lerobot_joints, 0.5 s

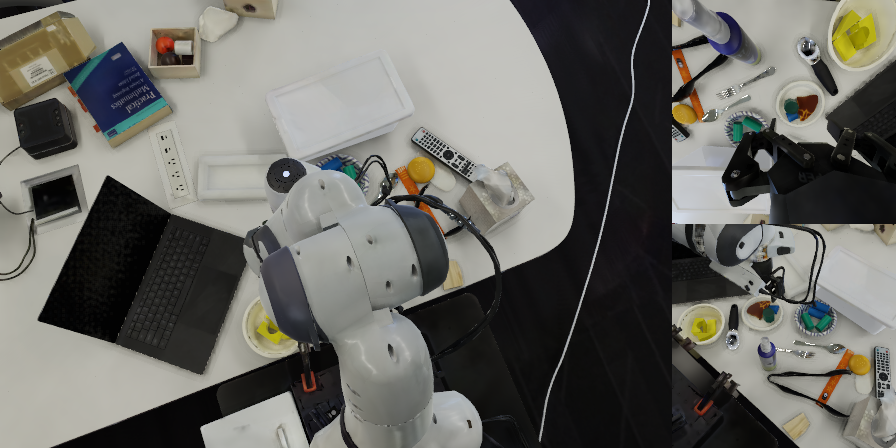R joints -5 26 4 -141 -9 169 3, 466 10 156, 0 0 -100, -7 100 0, 88. Camera 97 49 1443, 26 -9 -96, -35 -94 -1
{"j1.pos": -4.6, "j2.pos": 26.4, "j3.pos": 3.8, "j4.pos": -141.3, "j5.pos": -9.3, "j6.pos": 168.6, "j7.pos": 2.7, "grip.pos": 100}

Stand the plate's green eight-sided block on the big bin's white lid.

{"j1.pos": -3.5, "j2.pos": 38.0, "j3.pos": 2.0, "j4.pos": -134.6, "j5.pos": -10.4, "j6.pos": 173.3, "j7.pos": 3.7, "grip.pos": 100}
